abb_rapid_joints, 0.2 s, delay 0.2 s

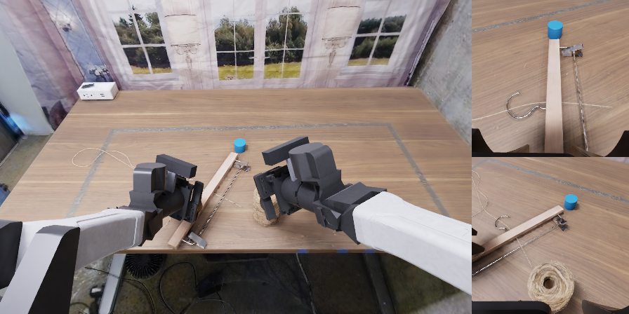R joints 28 88 55 -6 0 0, 364 -56 120, 69 37 -62, 47 -88 0, 74. L joints -7 96 44 15 16 11, 401 162 46, 72 -37 -59, -44 -90 2, 53. Camera 8 36 647, 69 0 -73, -1 -100 -2
T_ROB_R: MoveAbsJ [28.1,88.1,55.4,-5.9,0.2,0.0], vmax, fine, tool0;
T_ROB_R: g_MoveTo 73.7;
T_ROB_L: MoveAbsJ [-7.0,96.5,43.8,14.9,16.5,10.8], vmax, fine, tool0;
T_ROB_L: g_MoveTo 52.8;

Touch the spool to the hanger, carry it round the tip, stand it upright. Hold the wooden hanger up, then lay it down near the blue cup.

T_ROB_R: MoveAbsJ [28.3,97.2,56.0,3.8,0.1,0.2], vmax, fine, tool0;
T_ROB_L: MoveAbsJ [-7.3,101.0,43.8,15.8,16.5,10.7], vmax, fine, tool0;
T_ROB_L: g_MoveTo 52.6;
